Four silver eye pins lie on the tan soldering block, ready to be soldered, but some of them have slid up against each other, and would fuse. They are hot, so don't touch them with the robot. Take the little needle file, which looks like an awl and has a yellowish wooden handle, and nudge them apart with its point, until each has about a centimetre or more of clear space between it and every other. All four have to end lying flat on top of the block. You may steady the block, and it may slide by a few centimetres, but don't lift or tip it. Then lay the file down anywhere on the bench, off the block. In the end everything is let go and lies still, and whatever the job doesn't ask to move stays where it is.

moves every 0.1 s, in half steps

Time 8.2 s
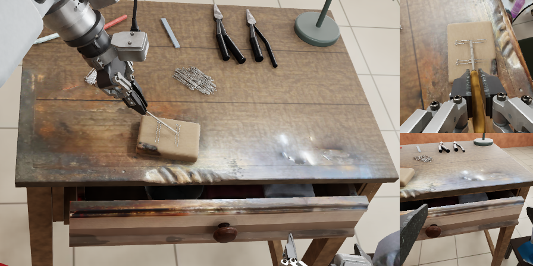C548 R582687375505529595600501494101e613694223 L514693432556582497494500400009e445630349

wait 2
L501502502
L501504502
L502506501
L502508499
L501510498
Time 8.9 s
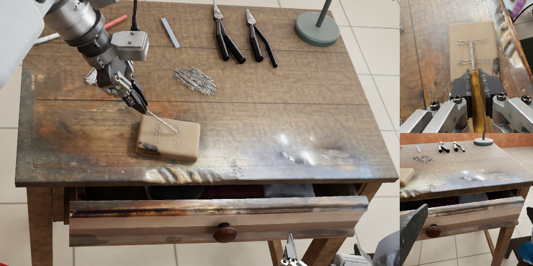C548 R582687375505529595600501494101e613694223 L514693433556582497494501400009e446630349

L501512498
L501512498
L501512498
L501512498
L499514498
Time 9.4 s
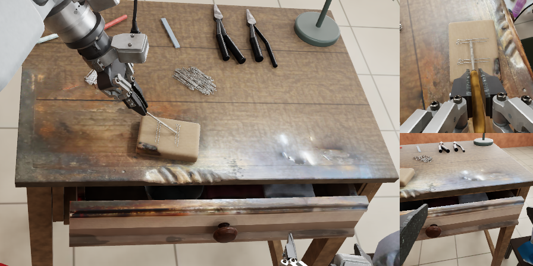C548 R582687375505529595600501494101e613694223 L514694433557582497494501400009e446631349

L499516498
L500500500
L500500500
hold
hold
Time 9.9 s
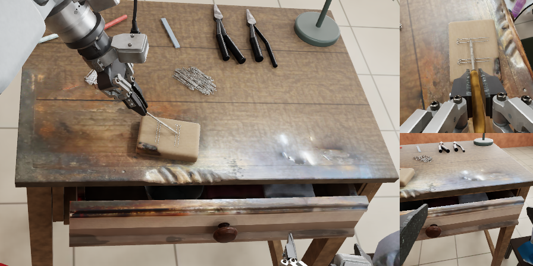C548 R582687375505529595600501494101e613694223 L514694433557582497494500400009e447631349

hold
L501502498
L501504496
L503504497e483500499
L506502498e489498499
L514502498e496498499
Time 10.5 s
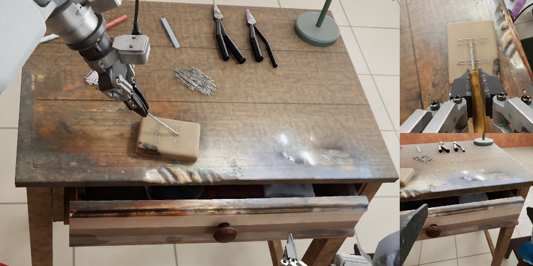C548 R582687375505529595600501494101e613694223 L515695433556583497494500400009e446631349

L522502496e502498499
L522502496e500498500
L516502498
L506496498
L496492501e487494499
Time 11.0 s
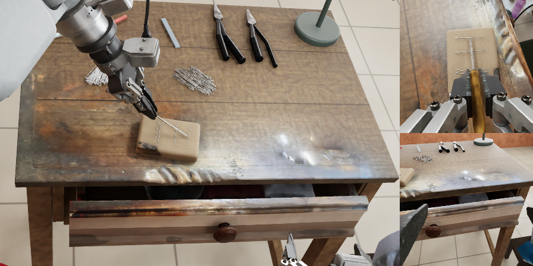C548 R582687375505529595600501494101e613694223 L518695432556583497494500400009e448631349

L476488503
L461488503e464490498
L468492503e468492497
L475496501
L479498498
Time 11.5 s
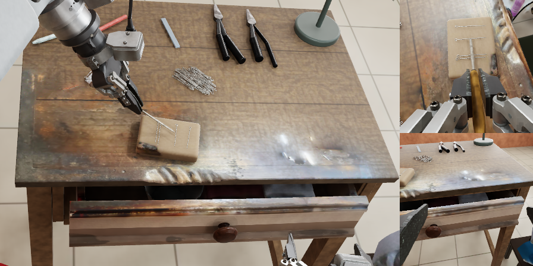C548 R582687375505529595600501494101e613694223 L511693433556583497494500400009e444629349

L475498501
L485498500
L492498500
L489498499
L484500500e483492499
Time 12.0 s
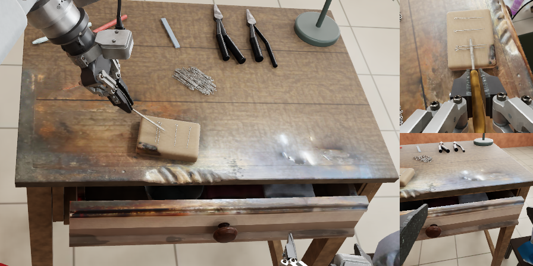C548 R582687375505529595600501494101e613694223 L507693433557582497494500400009e441629349

L486500502
L486504502
L490504501e487498497
L494504500
L496502501
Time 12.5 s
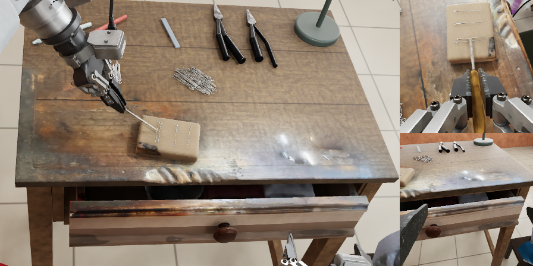C548 R582687375505529595600501494101e613694223 L505694433556583497494500400009e440628348

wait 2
L502504499
L502508499
L501510498
L503510497
L508508498
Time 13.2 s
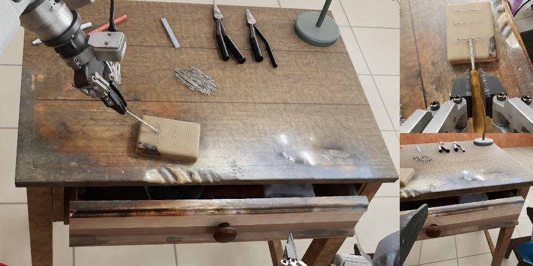C548 R582687375505529595600501494101e613694223 L505695433556583497494501400009e440629348

L512506499
L518504497
L520504496
L510500497
L501496498
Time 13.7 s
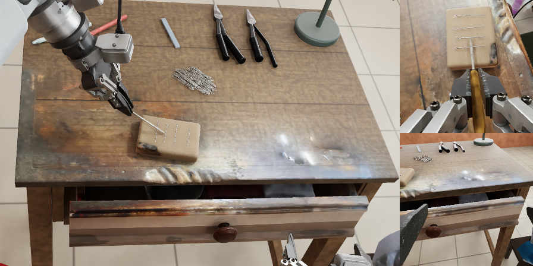C548 R582687375505529595600501494101e613694223 L508695433556583497494500400009e440628348

L496490493503492495491e439480488
L497484490506484490491e398476479
L488492479505486495491
L503494474502488493491
L506492476504488493491
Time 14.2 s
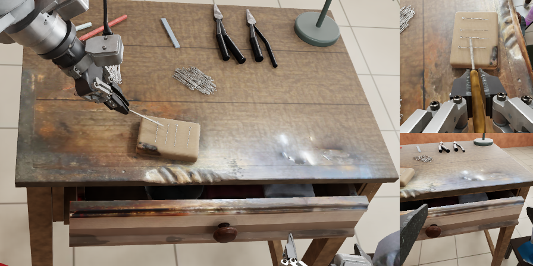C548 R582687375505529595600501494101e613694223 L506693432561579509509505401009e422626344

L499492482504488493491
L501492483501496496491
L506496490
L505498496
hold
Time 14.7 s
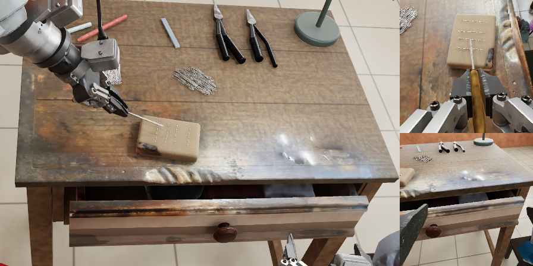C548 R582687375505529595600501494101e613694223 L506692430562577512512506401009e417626341

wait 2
L505500503499504502491
L510502507498510507491
L515502515496512509491
L513502517496510509491
L509502516498508507491
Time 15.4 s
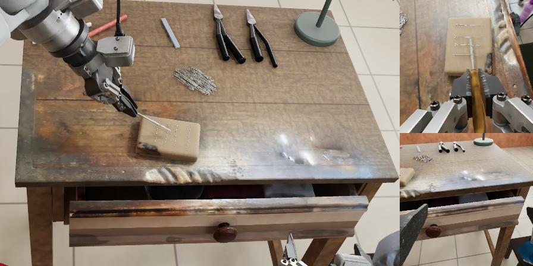C548 R582687375505529595600501494101e613694223 L510692430559581504503503400009e427625345

L506502515500506506491
L501504512500504506491
L503506510498506507491
L505506511498508507491
L506508513498506507491
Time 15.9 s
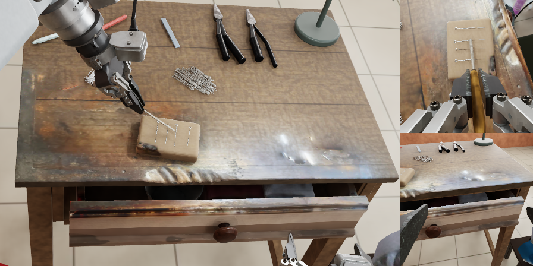C548 R582687375505529595600501494101e613694223 L512692432555584499495501400009e441625348

L499508511
L494506508
L492506502
L494506500
L494506500
L494506500
L496506499
L496506499
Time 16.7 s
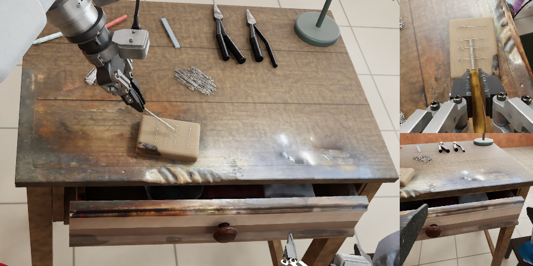C548 R582687375505529595600501494101e613694223 L512692433553585498494501400009e446626349

L498506501
hold
hold
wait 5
L500504500
L500510500
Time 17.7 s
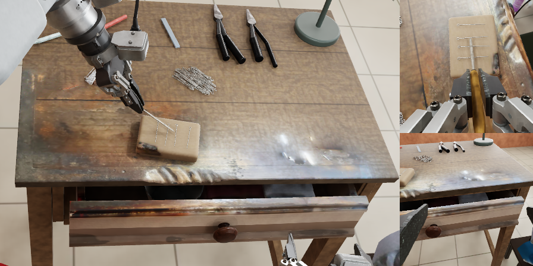C548 R582687375505529595600501494101e613694223 L512694433553585498494501400009e446626349

L502510499
L504506499
L506502498
L508500498
L508500500
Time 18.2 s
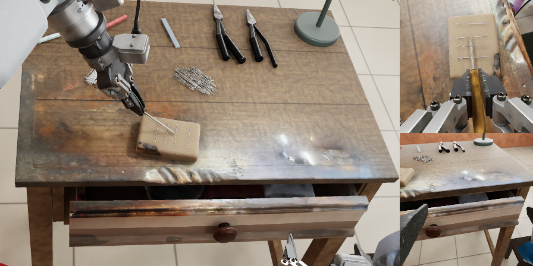C548 R582687375505529595600501494101e613694223 L513695433553585498495501400009e446626349

L512502499
L506498498
L500492500
L496488495503492495491
L493482491506484492491
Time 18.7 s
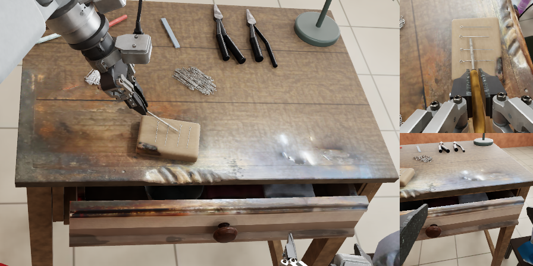C548 R582687375505529595600501494101e613694223 L514694434554584500498502400009e443626349

L493482481504486491491e401474480
L506484476504490491491e426480479
L496492480505488495491
L495490483504488493491
L502488485502494493491
